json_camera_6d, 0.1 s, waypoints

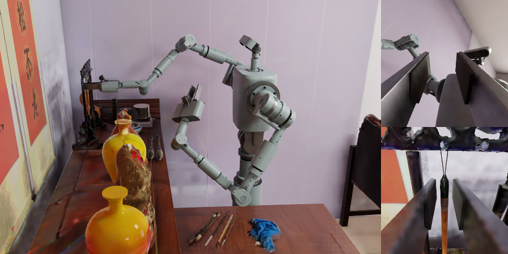R -556 -216 1975, -99 5 -11, -12 -34 93, 21. L 28 -184 1793, 29 -86 42, 74 -7 -67, 35. Camera 1059, 0 -94 -34
{"right": {"position": [-0.556, -0.216, 1.975], "rotation": [-0.011, -0.939, -0.344, -0.118, -0.340, 0.933], "gripper": 0.021}, "left": {"position": [0.028, -0.184, 1.793], "rotation": [-0.610, -0.505, -0.611, 0.736, -0.074, -0.673], "gripper": 0.035}}

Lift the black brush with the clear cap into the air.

{"right": {"position": [-0.546, -0.221, 1.973], "rotation": [-0.017, -0.940, -0.341, -0.119, -0.337, 0.934], "gripper": 0.021}, "left": {"position": [0.028, -0.185, 1.793], "rotation": [-0.608, -0.505, -0.612, 0.739, -0.078, -0.669], "gripper": 0.036}}
